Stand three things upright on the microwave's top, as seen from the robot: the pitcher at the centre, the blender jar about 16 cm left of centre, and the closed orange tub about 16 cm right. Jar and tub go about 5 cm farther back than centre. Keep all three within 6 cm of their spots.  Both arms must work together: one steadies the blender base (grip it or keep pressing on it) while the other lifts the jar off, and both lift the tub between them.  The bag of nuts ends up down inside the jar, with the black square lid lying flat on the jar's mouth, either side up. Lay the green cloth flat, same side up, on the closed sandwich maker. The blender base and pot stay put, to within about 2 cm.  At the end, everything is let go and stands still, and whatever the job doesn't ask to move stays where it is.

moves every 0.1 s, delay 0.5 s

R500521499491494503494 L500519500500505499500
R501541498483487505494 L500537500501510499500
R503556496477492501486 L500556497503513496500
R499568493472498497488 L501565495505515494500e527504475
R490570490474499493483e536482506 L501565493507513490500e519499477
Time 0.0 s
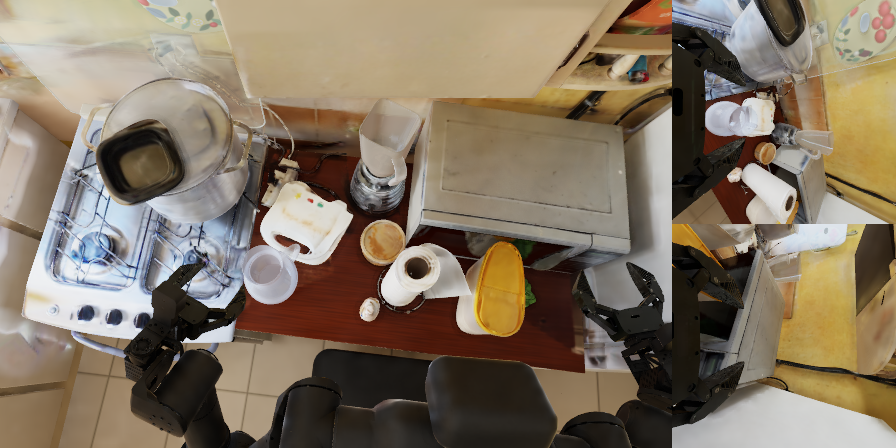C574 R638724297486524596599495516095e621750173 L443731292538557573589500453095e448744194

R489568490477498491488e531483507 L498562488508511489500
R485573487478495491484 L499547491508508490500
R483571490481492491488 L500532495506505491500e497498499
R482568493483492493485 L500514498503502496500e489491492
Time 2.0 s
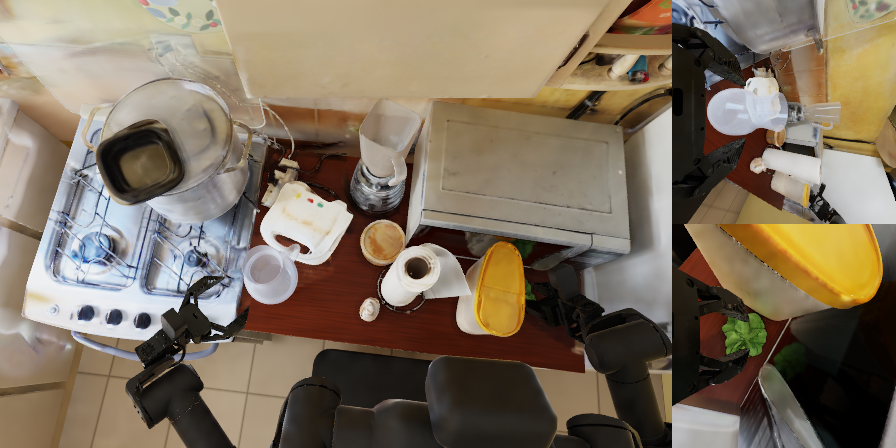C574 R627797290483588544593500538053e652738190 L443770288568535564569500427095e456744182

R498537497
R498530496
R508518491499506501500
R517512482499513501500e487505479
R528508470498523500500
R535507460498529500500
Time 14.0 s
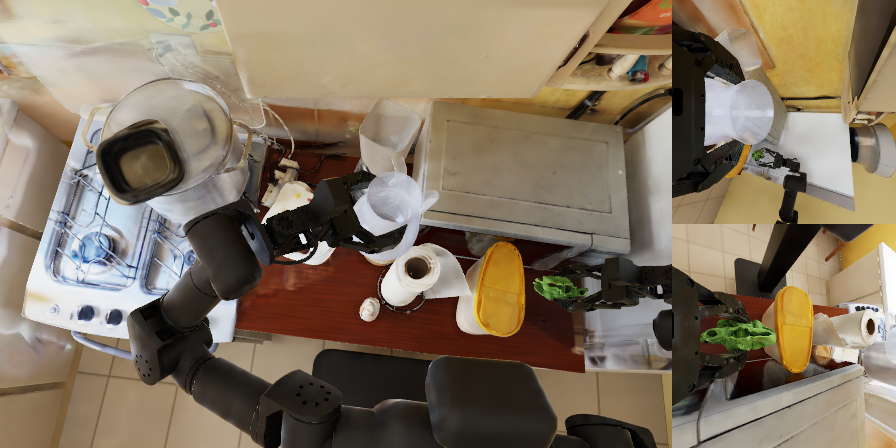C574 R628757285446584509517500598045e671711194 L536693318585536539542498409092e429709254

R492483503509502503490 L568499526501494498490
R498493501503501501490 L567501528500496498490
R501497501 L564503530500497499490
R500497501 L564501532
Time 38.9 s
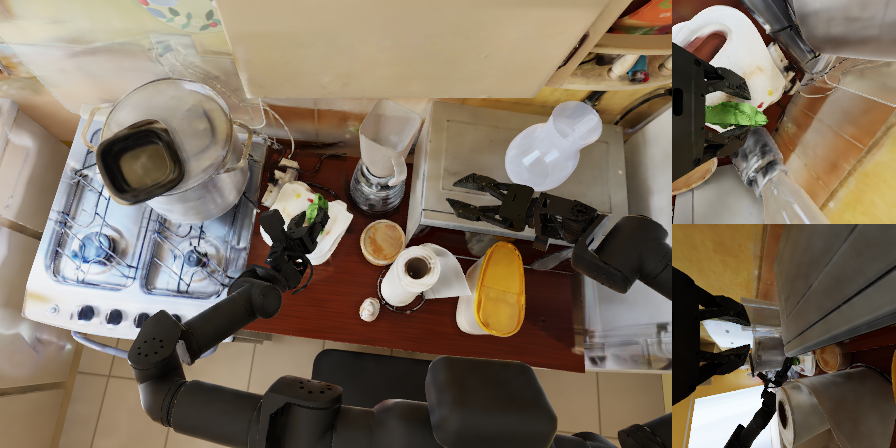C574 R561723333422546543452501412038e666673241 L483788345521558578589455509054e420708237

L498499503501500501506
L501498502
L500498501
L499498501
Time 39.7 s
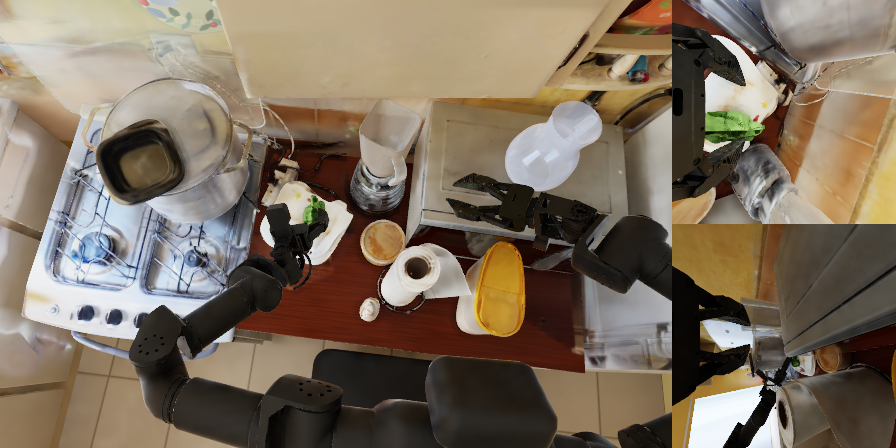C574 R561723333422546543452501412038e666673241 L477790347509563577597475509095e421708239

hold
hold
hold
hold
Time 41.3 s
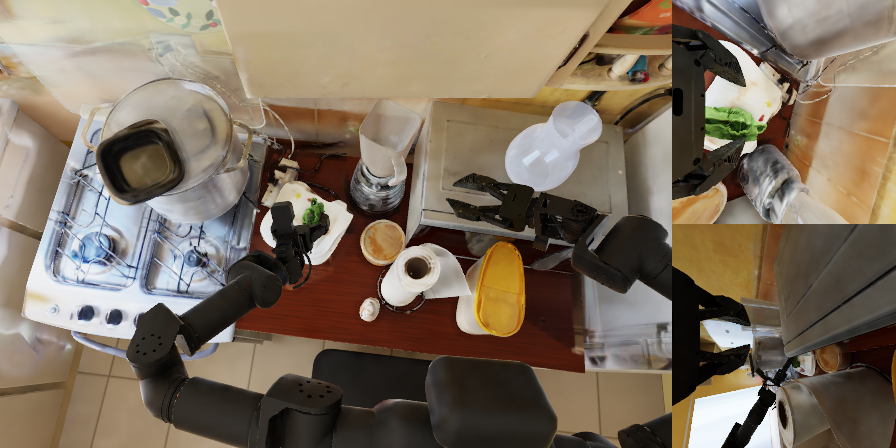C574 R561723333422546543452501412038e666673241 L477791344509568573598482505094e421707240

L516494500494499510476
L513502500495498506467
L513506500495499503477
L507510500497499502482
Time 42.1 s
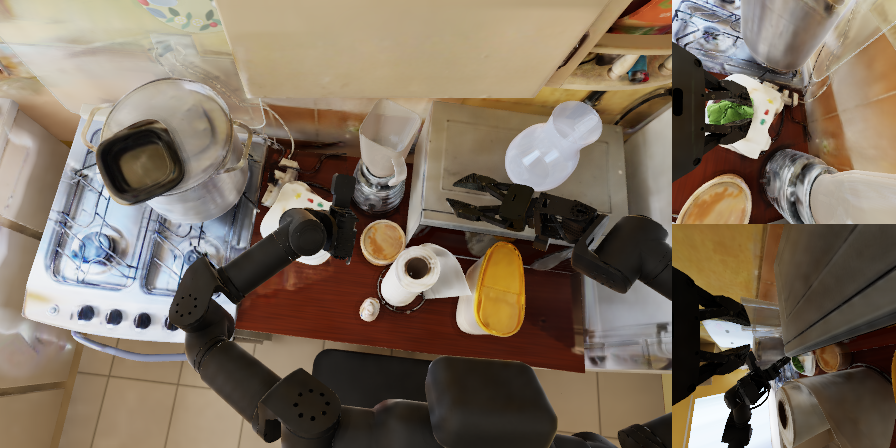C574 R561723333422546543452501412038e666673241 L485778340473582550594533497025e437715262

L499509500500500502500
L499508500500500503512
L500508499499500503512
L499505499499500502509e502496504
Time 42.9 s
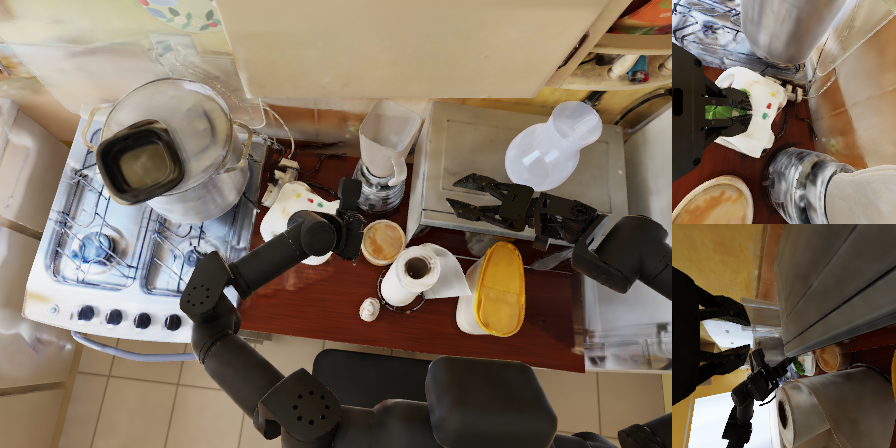C574 R561723333422546543452501412038e666673241 L487787340469582548593536497010e440715266

hold
hold
hold
hold
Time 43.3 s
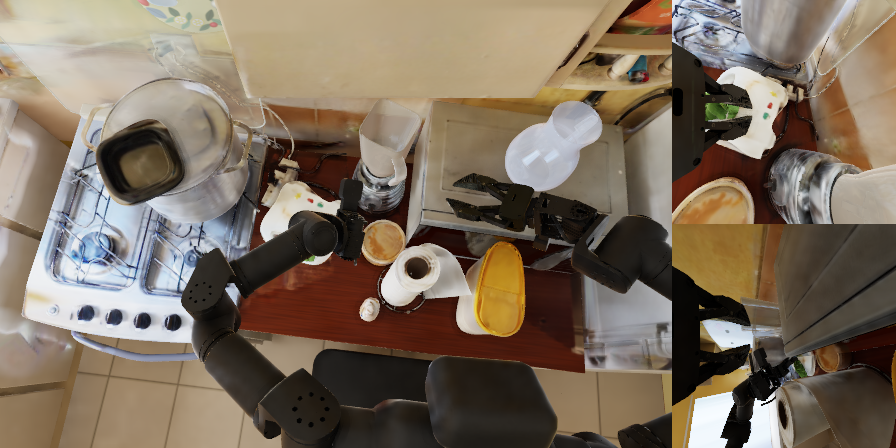C574 R561723333422546543452501412038e666673241 L487788340468582547593538496016e441714267

hold
hold
hold
hold
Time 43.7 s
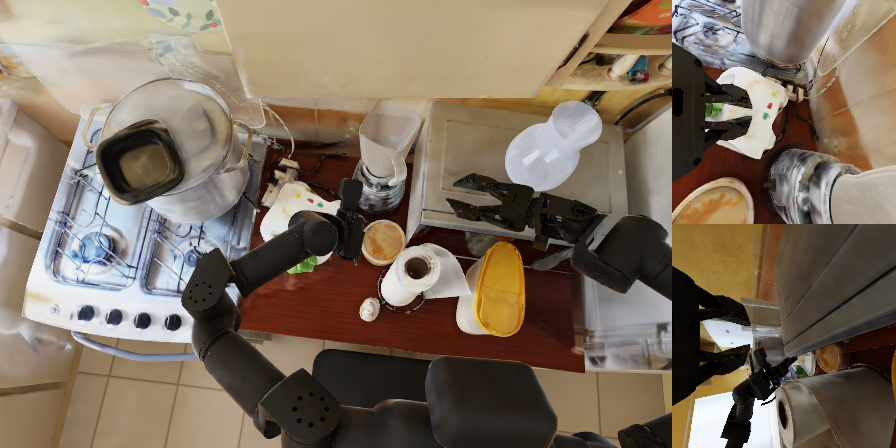C574 R561723333422546543452501412038e666673241 L487788340468582547593538497016e441714267

hold
hold
hold
hold
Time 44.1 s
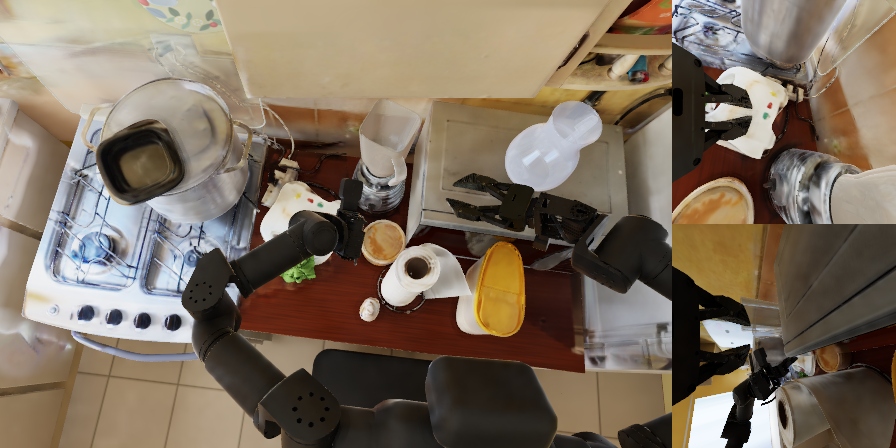C574 R561723333422546543452501412038e666673241 L487788340468582547593538496016e441714267

hold
hold
hold
L497490485502500495506
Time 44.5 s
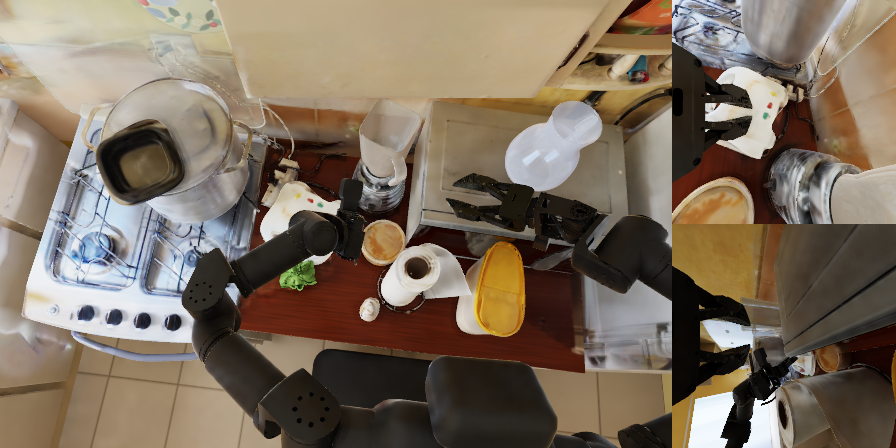C574 R561723333422546543452501412038e666673241 L487788340468582547593538496016e441714267

L494480471504500490506
L486481459505497489527
L484486453505495489524
L479502449504495487540
L475514449504495486529
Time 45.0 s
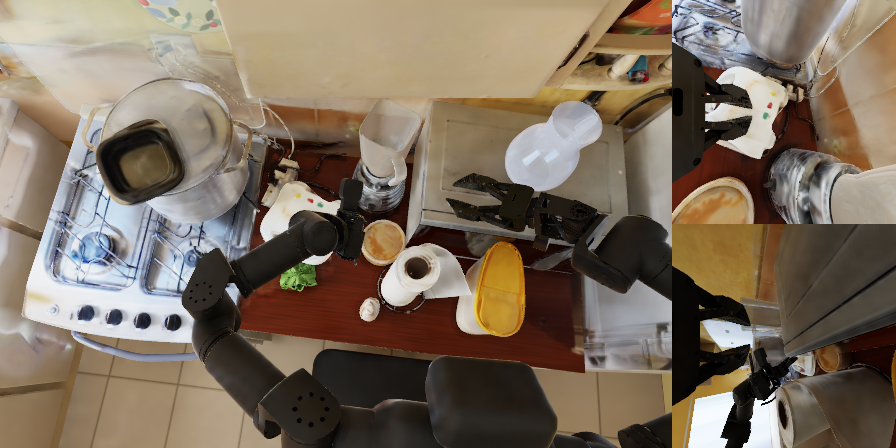C574 R561723333422546543452501412038e666673241 L487787339470583548593536497016e439713265

L474525449502495489539
L479531450500495491527
L485540462500496494524
L489547473500497496514
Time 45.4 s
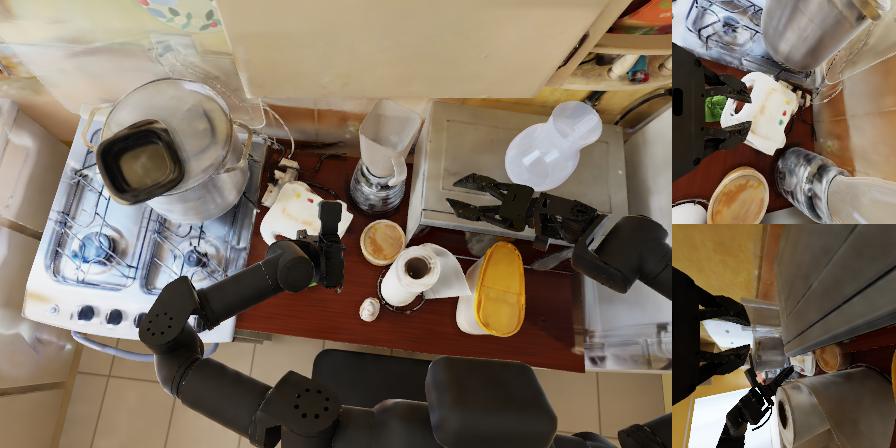C574 R561723333422546543452501412038e666673241 L483781324482583553598519503042e425705249

L495543483499499498510
L497535488498500500505
L499517495
L499506498
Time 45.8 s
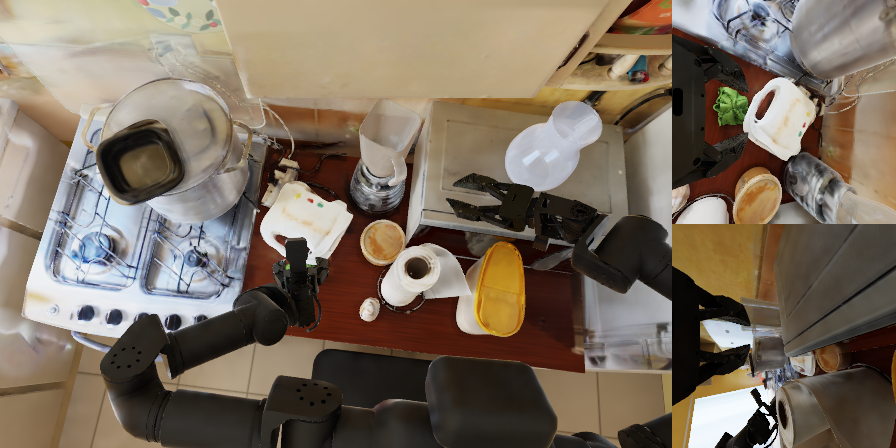C574 R561723333422546543452501412038e666673241 L475787309492582557599503510079e416693233

hold
hold
hold
hold
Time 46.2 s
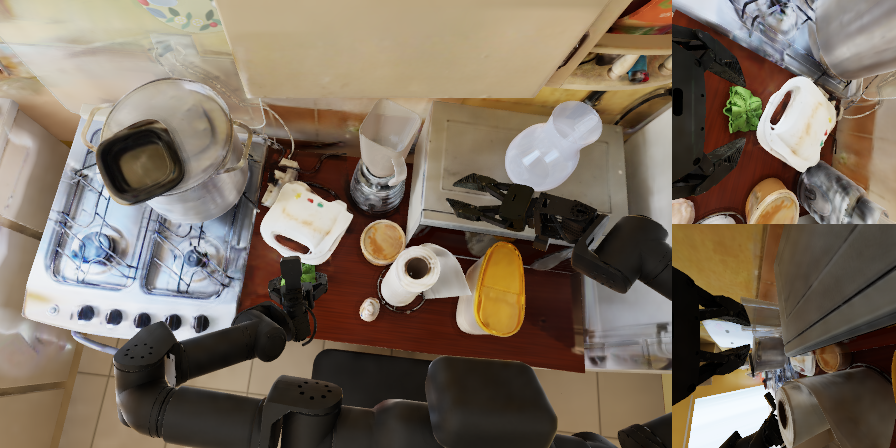C574 R561723333422546543452501412038e666673241 L473803303493582557599500512094e416698233

L498510503495499499500
L496521506489499498500
L496519511493500499500
L497515511498500500500
L499515504
L499514502
L499508500500500500494
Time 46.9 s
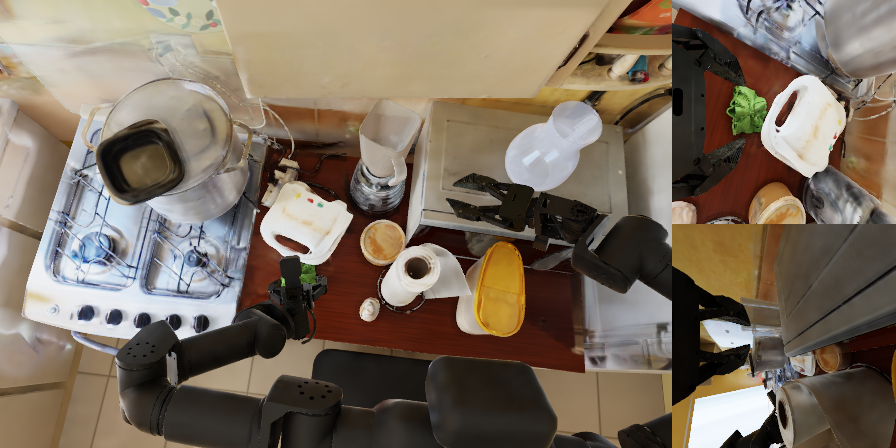C574 R561723333422546543452501412038e666673241 L472808301494586551599500513094e417700234

L499504499499500500494
L499501499500500500488
L500500500500500500490
L500501499500500500492
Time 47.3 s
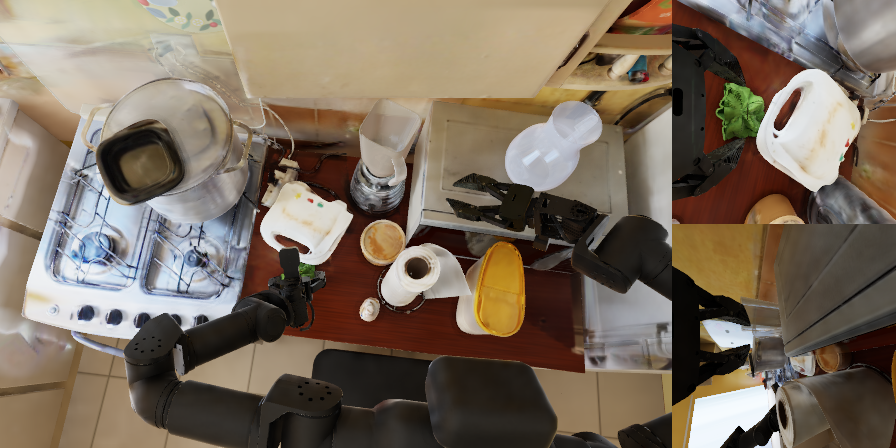C574 R561723333422546543452501412038e666673241 L471814304494588547599500513094e418703236

L500501498499500501494
L500501499500500501494
L500500499500500500504
hold
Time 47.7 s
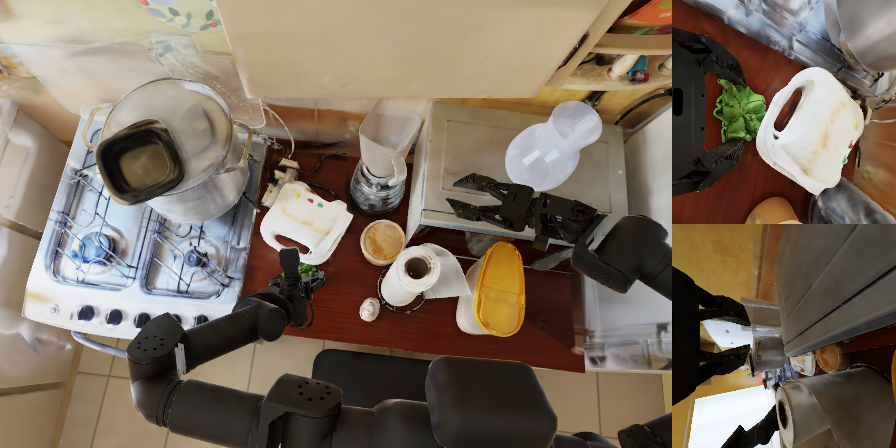C574 R561723333422546543452501412038e666673241 L471816305495588547599499513091e419704237

hold
hold
hold
hold
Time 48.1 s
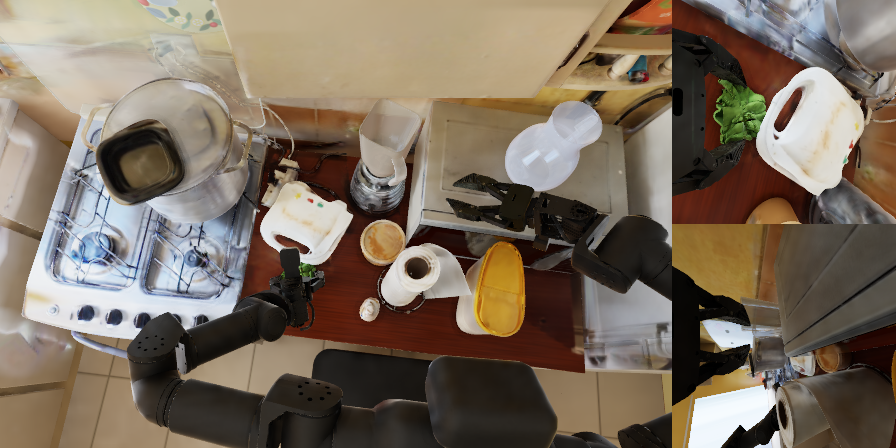C574 R561723333422546543452501412038e666673241 L471816305494588547599500513089e419705237

hold
L501500484
L502499468500502500500
L499501455499507500500
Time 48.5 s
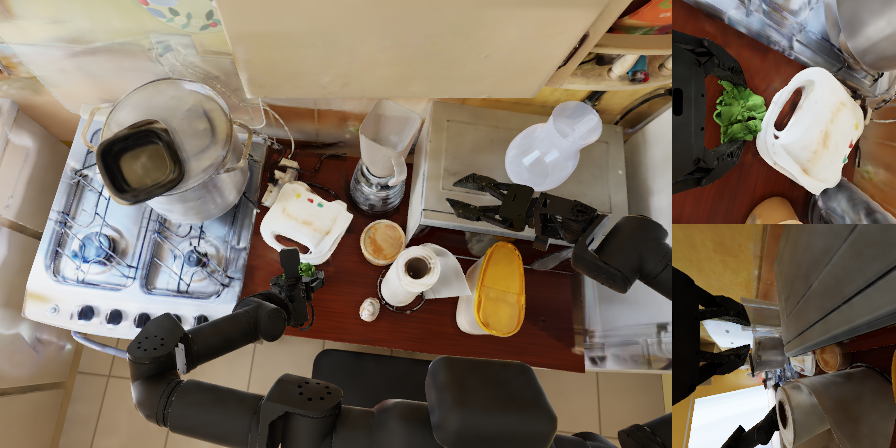C574 R561723333422546543452501412038e666673241 L471816305494588547599500513087e419704236

L494502453499511500500
L489502452498512500500
L488502452498513500500
L489502461499510501500
L491502469499507501500
L497502483499504500514
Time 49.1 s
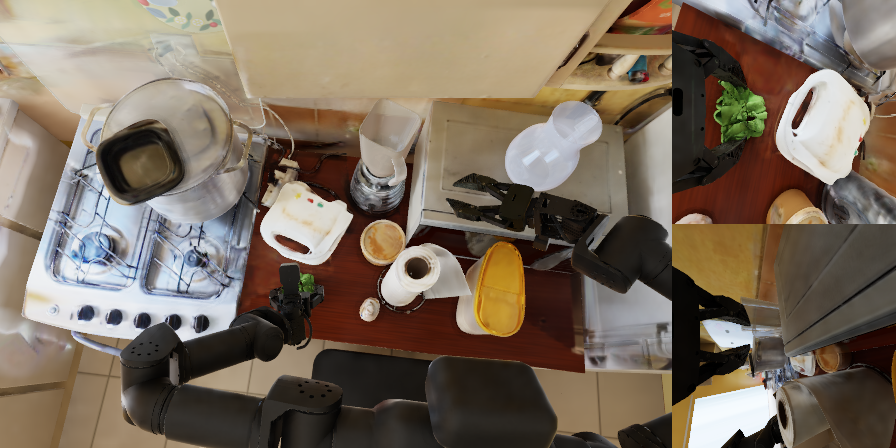C574 R561723333422546543452501412038e666673241 L472815295496588548600500508086e417701233

L498502493499501500509
L501500499500500499508
hold
L500499502
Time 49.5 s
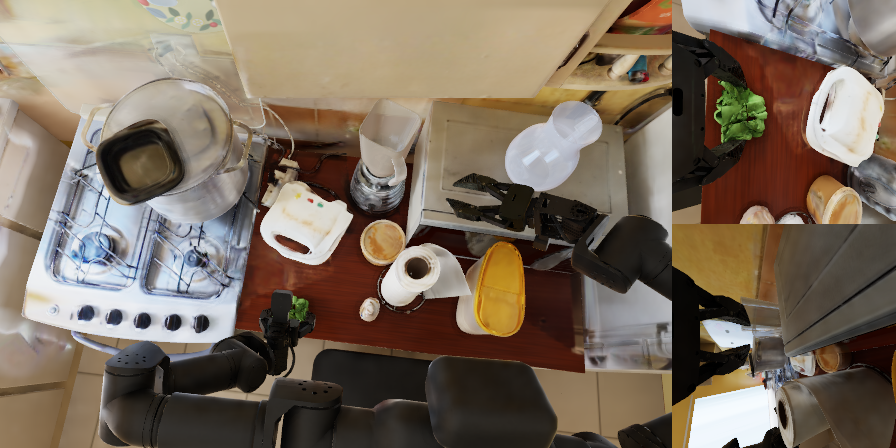C574 R561723333422546543452501412038e666673241 L467815279504588548600500491086e414691227

L500499503
L500499503
L500499502
L500484503499500500494
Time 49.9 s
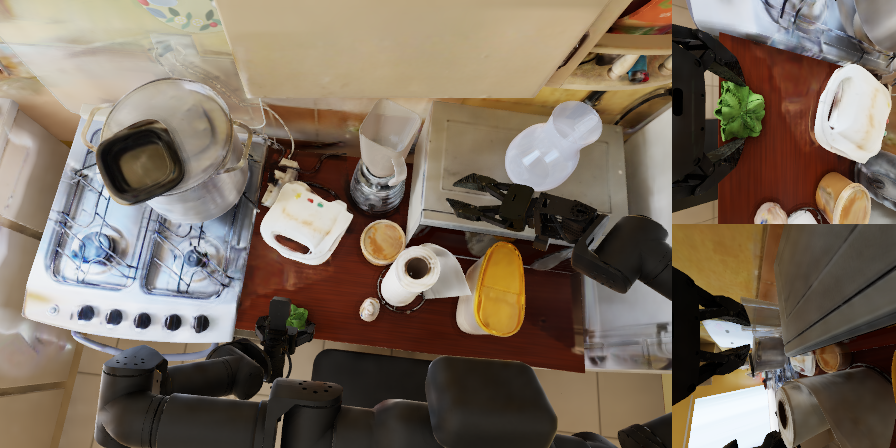C574 R561723333422546543452501412038e666673241 L467816274506588546599500488094e414689226

L501469503498500501494
L504471508496501501473
L505483508493501500476
L505487512493501500462e501492506
L505488512493500501473e501496508
L504492508495501501475
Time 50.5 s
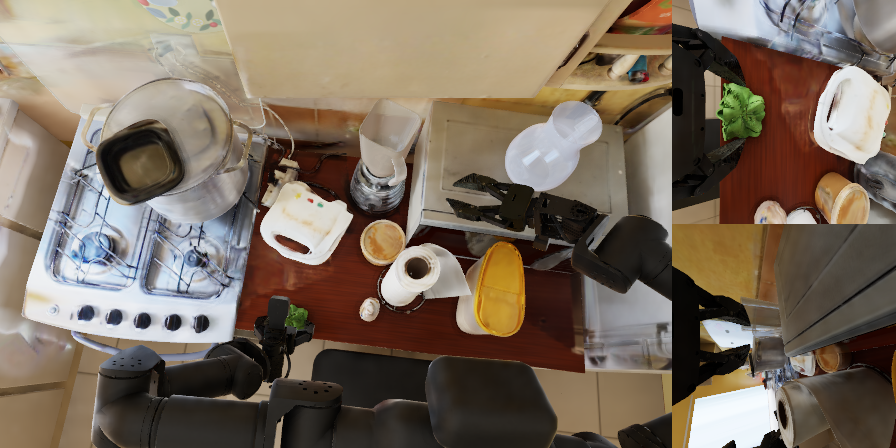C574 R561723333422546543452501412038e666673241 L466812273505589545599500488093e414686226

L504495506497501500486
L502498503498500500492
L501498503
hold
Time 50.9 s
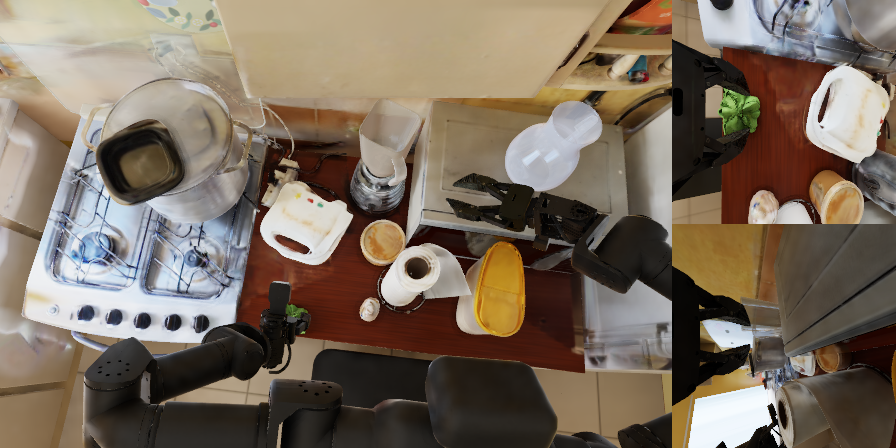C574 R561723333422546543452501412038e666673241 L467806275505593536599499488066e414680226

hold
hold
hold
L501508500
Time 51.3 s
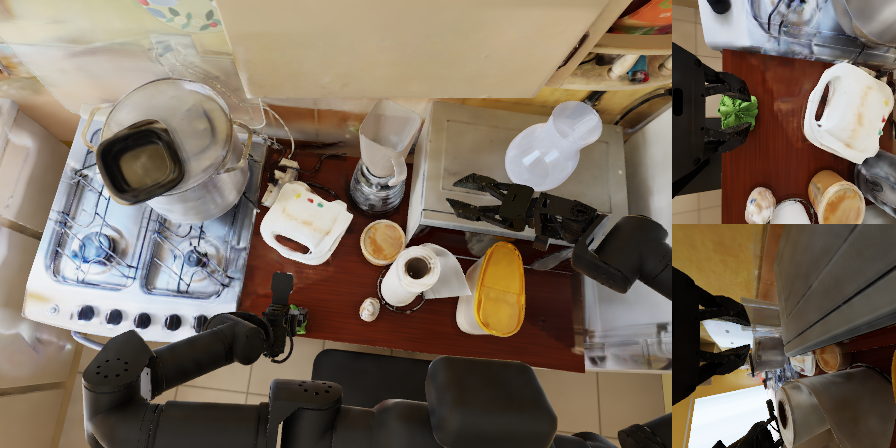C574 R561723333422546543452501412037e666673241 L468804277504595530599500488041e414680227

L501515499
L502519496
L501518496
L501511497
L500505497
L500502498
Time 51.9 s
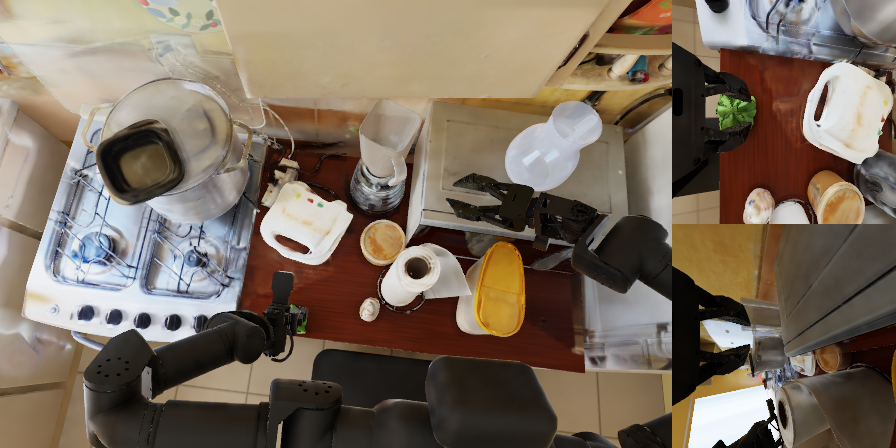C574 R561723333422546543452501412037e666673241 L468805278504595531599500487041e414681228

L500502498
L500501498
L500501498
L500501498
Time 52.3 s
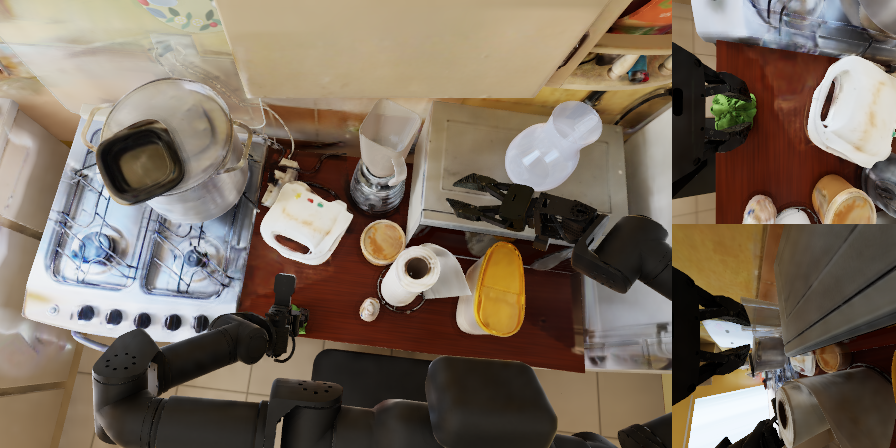C574 R561723333422546543452501412037e666673241 L469810278504595531599500488041e414686229

hold
hold
hold
hold
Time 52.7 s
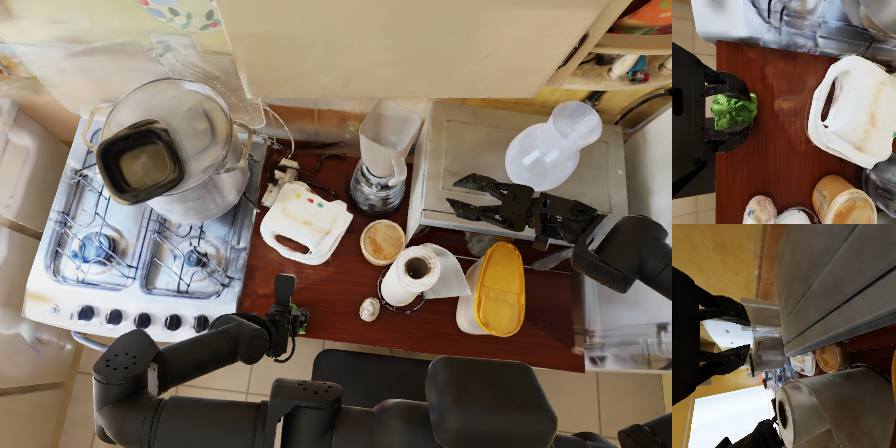C574 R561723333422546543452501412037e666673241 L468811278504595531599500488041e414686229

hold
L501502499
L501504499
L500504497
L499503495
L499502490
L498501486
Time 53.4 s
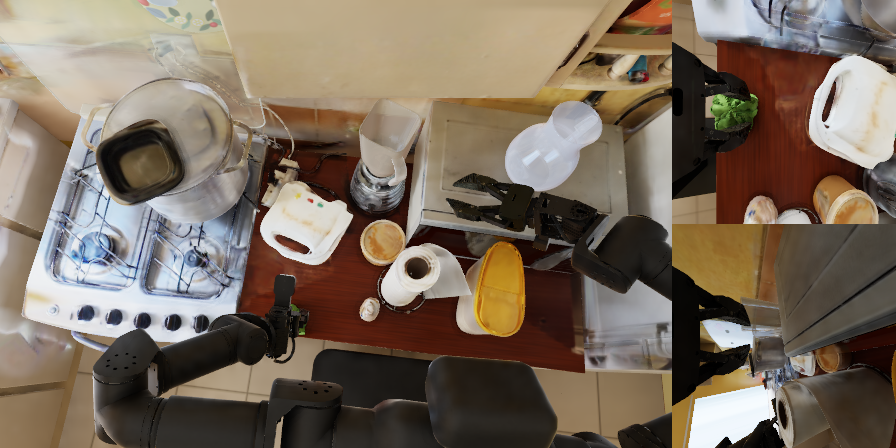C574 R561723333422546543452501412037e666673241 L468811277504595531599500488041e414686229

L499501489
L499501494
L500501497
L500500498
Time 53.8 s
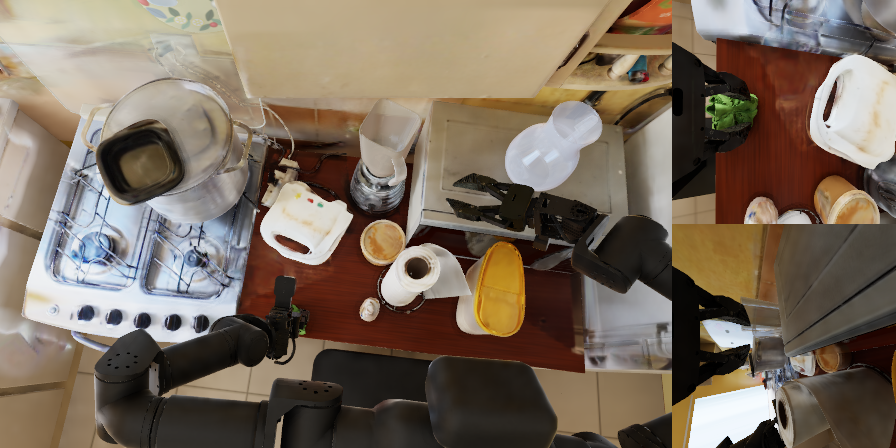C574 R561723333422546543452501412037e666673241 L469812277504595531599500488041e414686229

hold
hold
hold
hold
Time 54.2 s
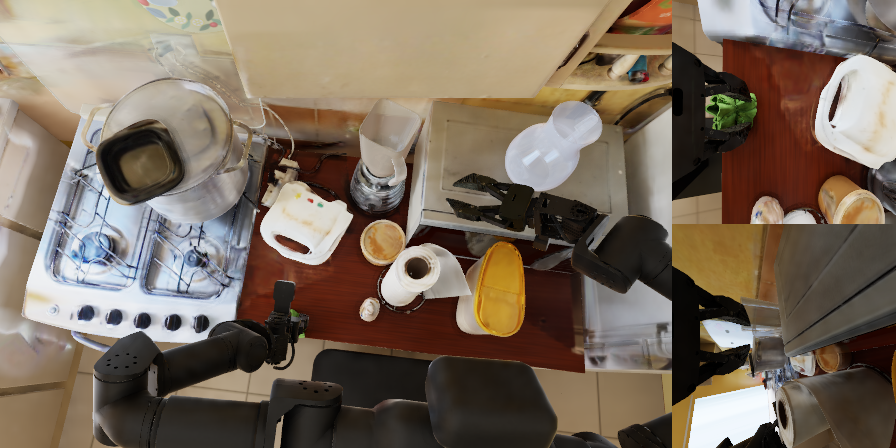C574 R561723333422546543452501412037e666673241 L468812274504595531599500488041e414685228

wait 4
L500501498
L499502495
L499502492
L499502489
L499502489
L498502489
L498502492
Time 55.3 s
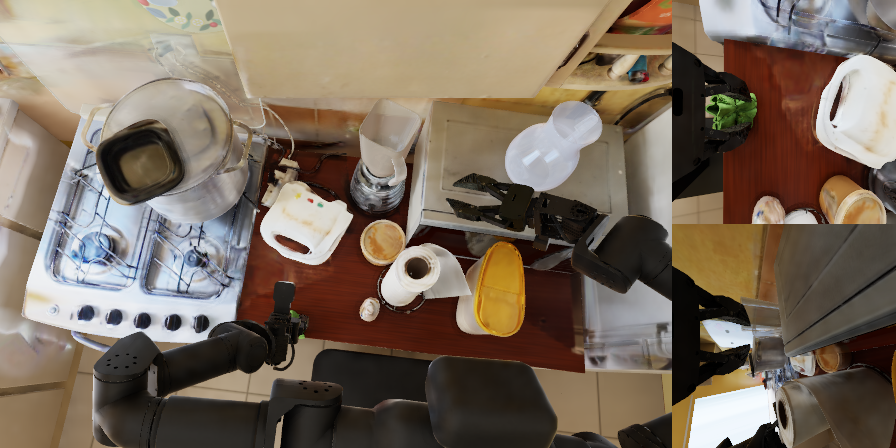C574 R561723333422546543452501412037e666673241 L468812273504595531599500488041e414685228

L499502494
L499502496
L499502496
L500502497
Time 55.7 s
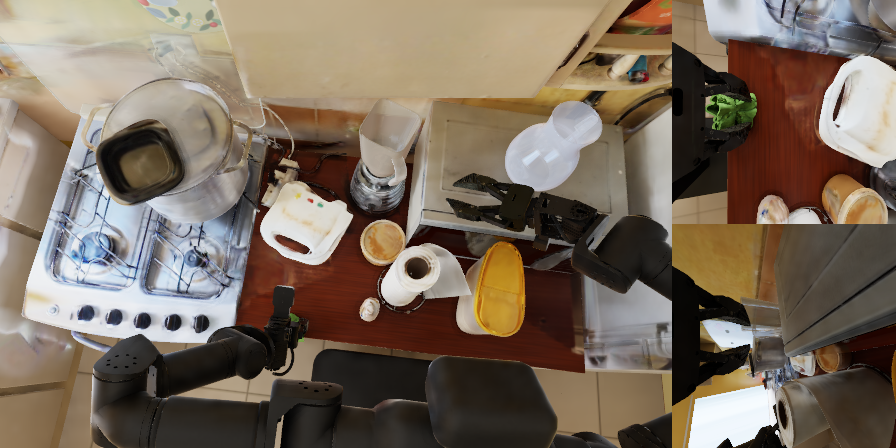C574 R561723333422546543452501412037e666673241 L468812271504595532599500488041e414684228

L500502497
L499502497
L499502497
L499502497
L499502497
L499502497
L499502497
L499502497
L499502494
L499502491
L499502489
L498502489
L498502491
L499502494
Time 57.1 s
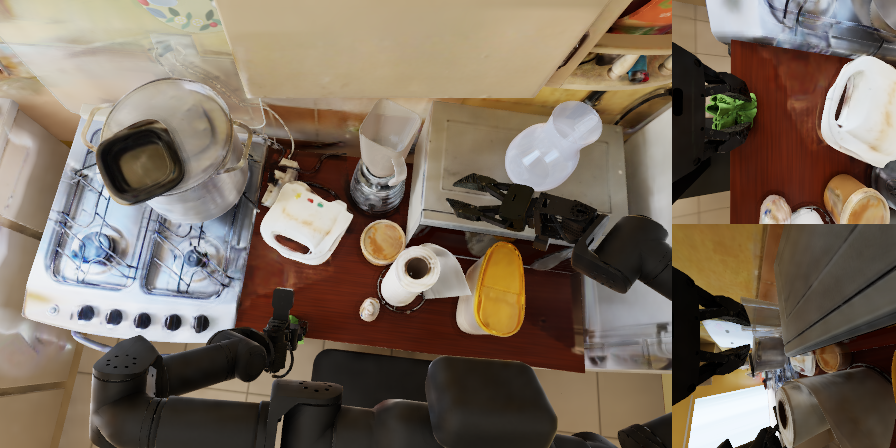C574 R561723333422546543452501412037e666673241 L468812270504595531599500488041e414684227

L499502496
L499502497
L499502497
L499502497
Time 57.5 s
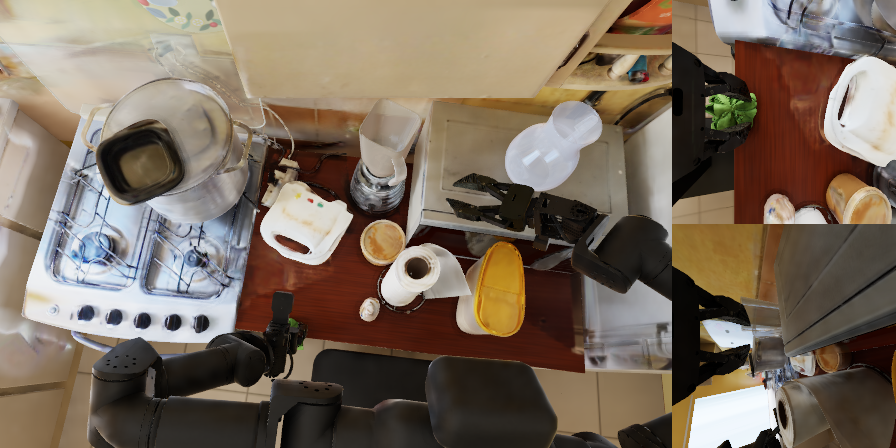C574 R561723333422546543452501412037e666673241 L468812268504595532599500488041e414683227

L499502497
L499502497
L499502497
L499502497
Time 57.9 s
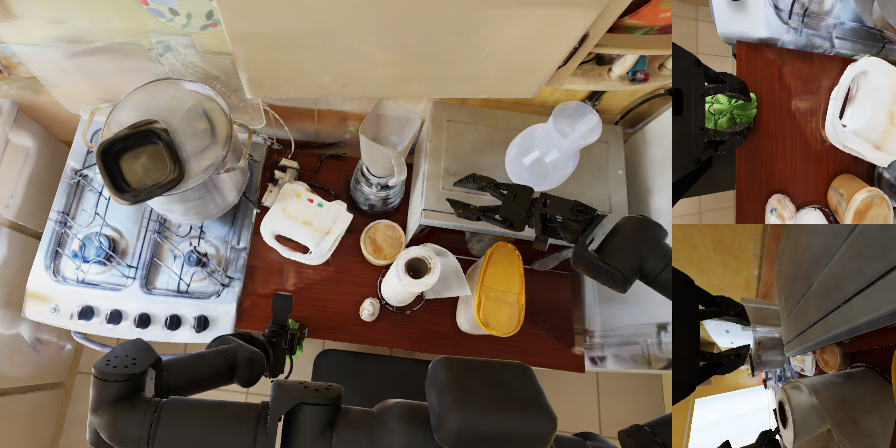C574 R561723333422546543452501412037e666673241 L467812267504595531599500488041e414683227

L499502497
L499502497
L499502497
L500502503
L501501509
L502501520
L503501530
L503500537
L501499539
L500499539
L503497540
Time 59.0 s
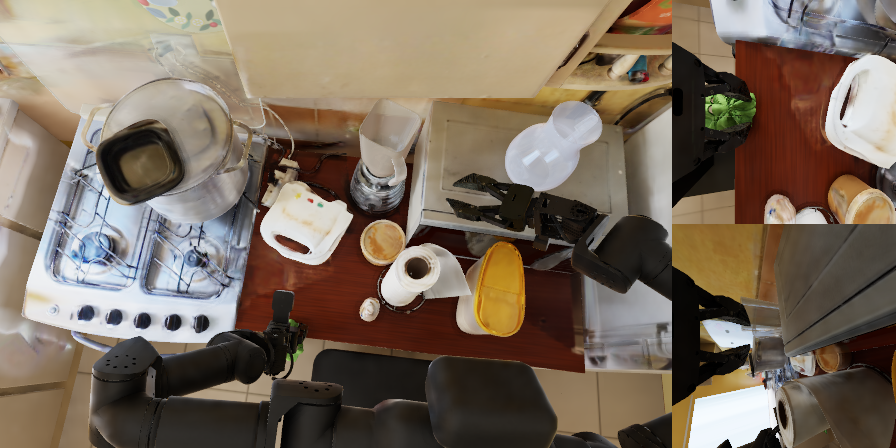C574 R561723333422546543452501412037e666673241 L468812268504595530599500488041e414683227

L504496536
L503496533
L501486517503499500508
L499476504503499500508
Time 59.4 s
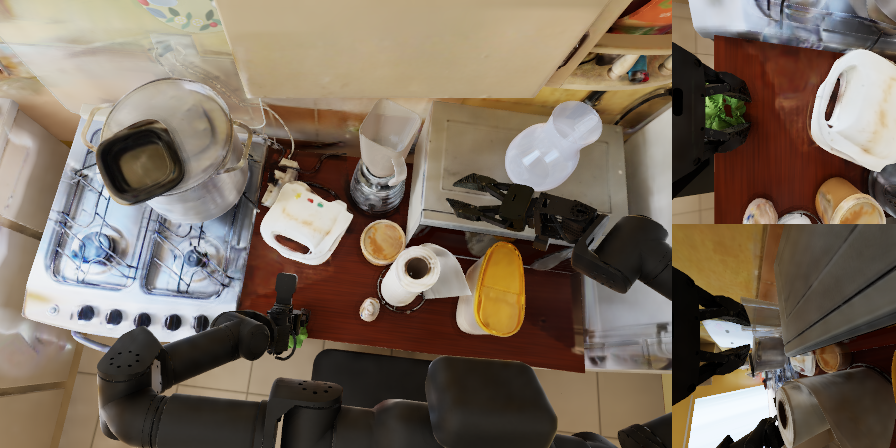C574 R561723333422546543452501412037e666673241 L469813279504596529599499487041e415689230

L496482491504499500527
L496492488505499500523
L497500479503498500535
L497500480503498500525
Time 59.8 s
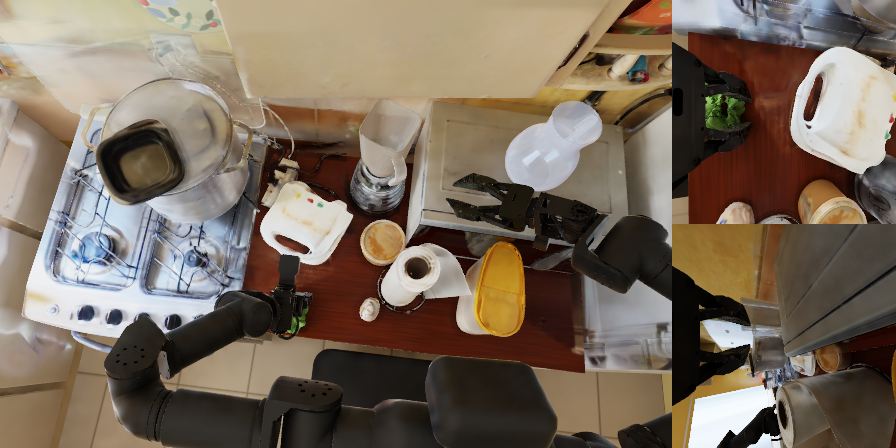C574 R561723333422546543452501412037e666673241 L471812290504595529599499488042e416694232

L497500485502499500524
L498500490501499500514
L500499497501500500507
hold
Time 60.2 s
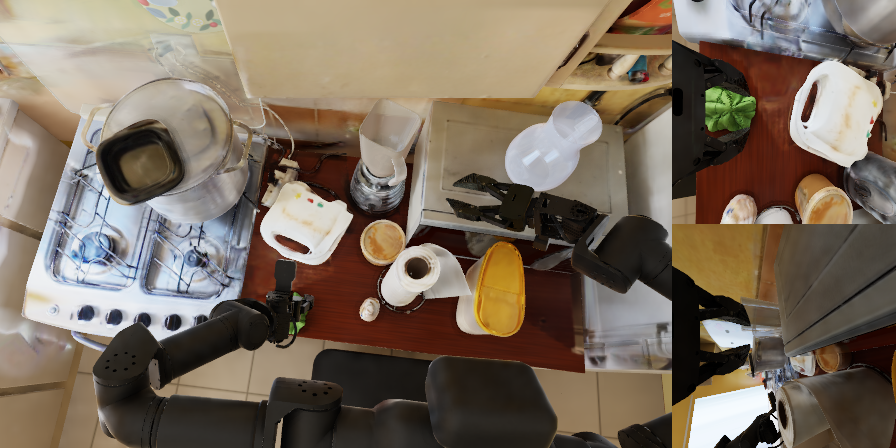C574 R561723333422546543452501412037e666673241 L469807287504594534599500489063e415687230

L499499502
L500499502
L500499503
L500499503
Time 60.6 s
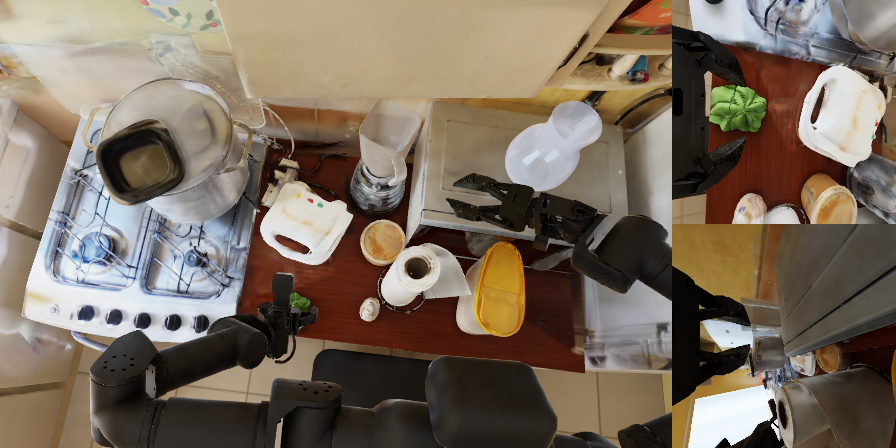C574 R561723333422546543452501412037e666673241 L468807281503593537600500491094e414684228

L500499502
L500499502
hold
hold
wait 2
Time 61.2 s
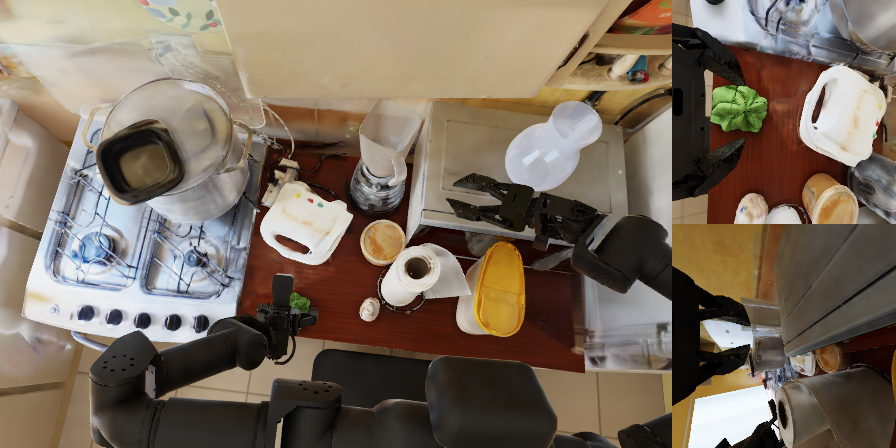C574 R561723333422546543452501412037e666673241 L468807280503593537600500491095e414684228

L495509492500504500500
L491518484500508500500
L490525483498505500500
L494525490
L499521497
L500519497
L500511498500500500489
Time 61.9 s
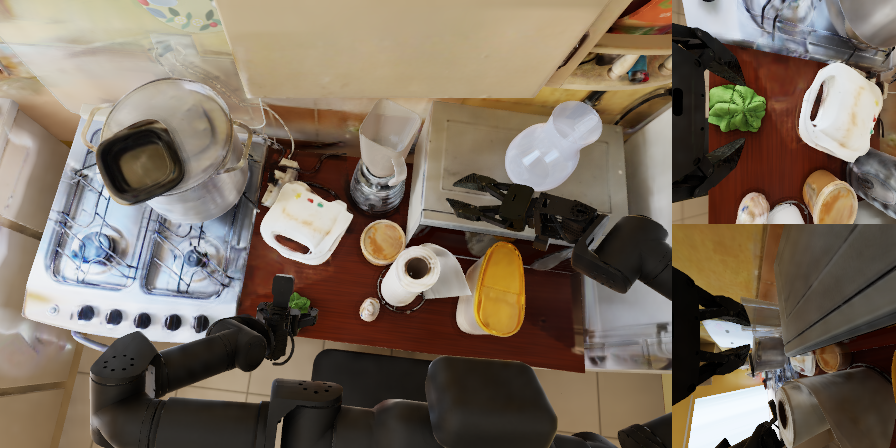C574 R561723333422546543452501412037e666673241 L469807281505592538599500488095e414684228

L500505497500500500489
L499499497500500500481
L499497496499500500484
L500498496499500500486
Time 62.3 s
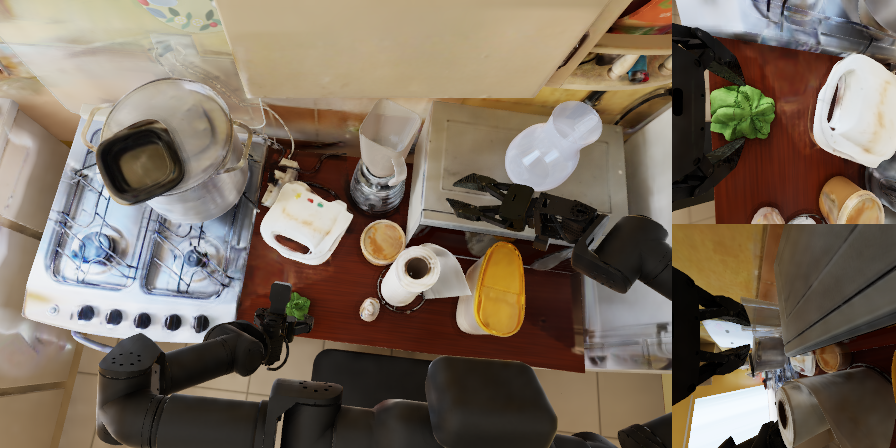C574 R561723333422546543452501412037e666673241 L466817277507593537599500483095e414688228

L501499498499500500493
hold
hold
hold
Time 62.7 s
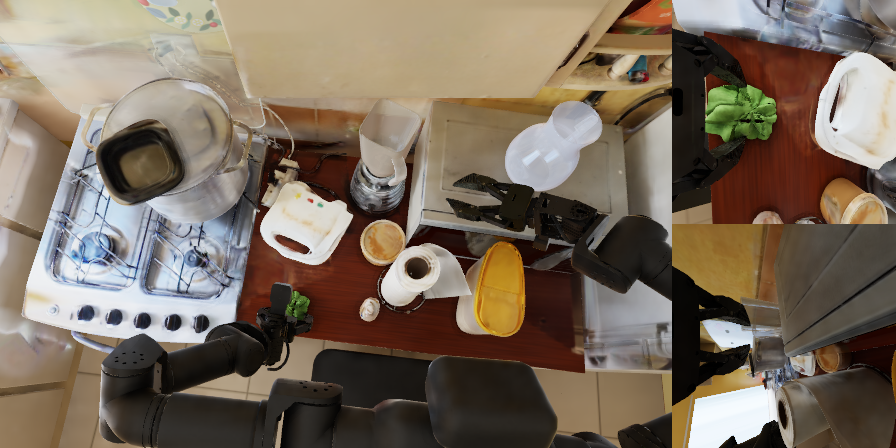C574 R561723333422546543452501412037e666673241 L466818277507592538599500483085e415690229

hold
L501498499500500500484
L500495500500500500484
L500494500500500500473
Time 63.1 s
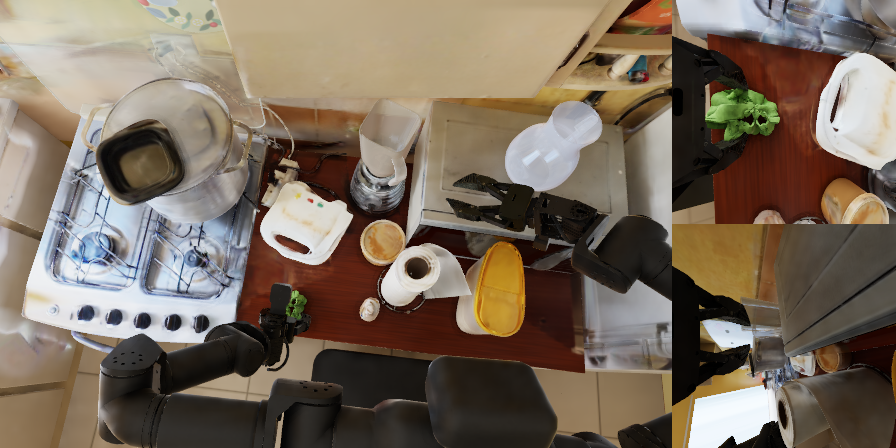C574 R561723333422546543452501412037e666673241 L466818277506593537599500484075e415689229

L500495499500500500480
L501497499500500500477
L500498499500500500485
L500499500500500500490
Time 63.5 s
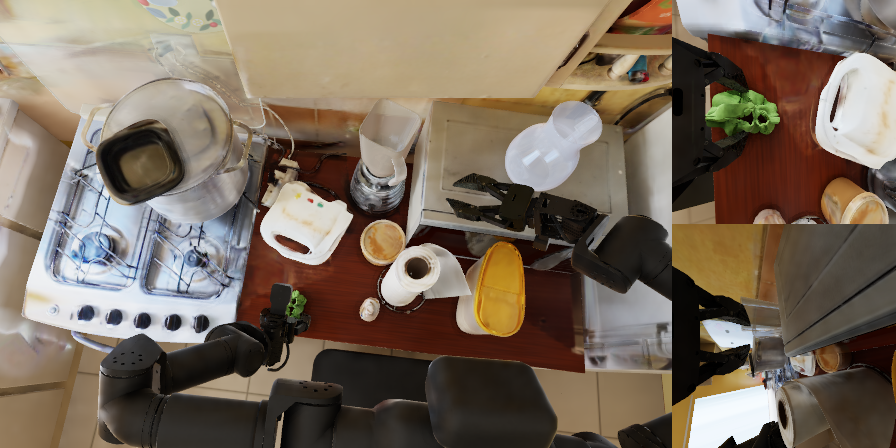C574 R561723333422546543452501412037e666673241 L466818277506593537599500484073e415689228

L499500499500500500493
L500481501500500500493
L500462503500499500493
L505451524501496500490
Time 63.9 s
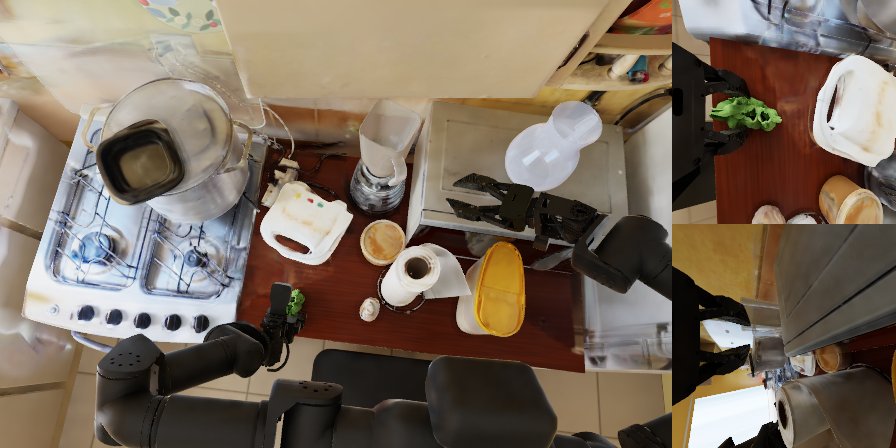C574 R561723333422546543452501412037e666673241 L466815277506593537599500484046e414687228

L510451540501493500490
L515452556503494500490
L515455561503495500490
L516460566503495499490
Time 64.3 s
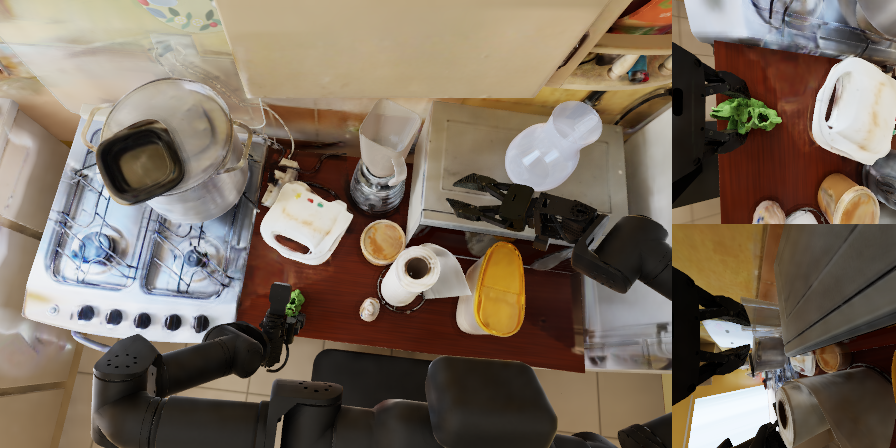C574 R561723333422546543452501412037e666673241 L466811276506593536599500484043e414684228

L515464568503494500490
L517475571503493500490
L519483572502493499490
L519497569501493498490
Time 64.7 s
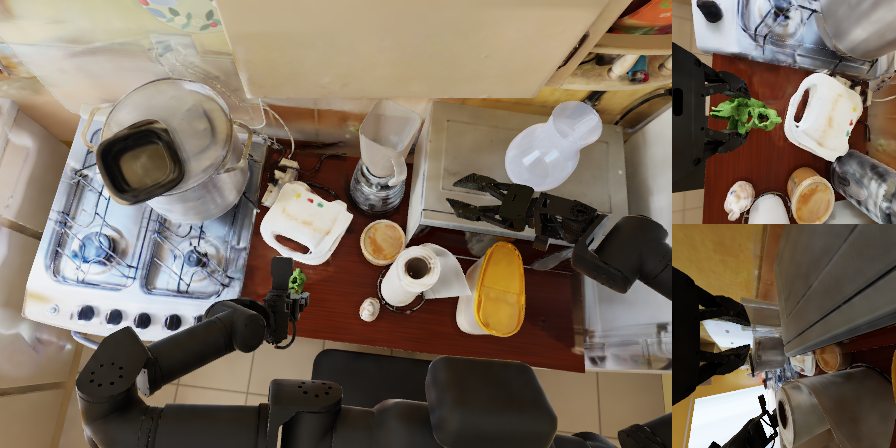C574 R561723333422546543452501412037e666673241 L470793290502594535600500493043e415679228

L519505569502492498490e539558543
L515513552501493499490e535545533
L512517536500494498490
L503519518500497500490
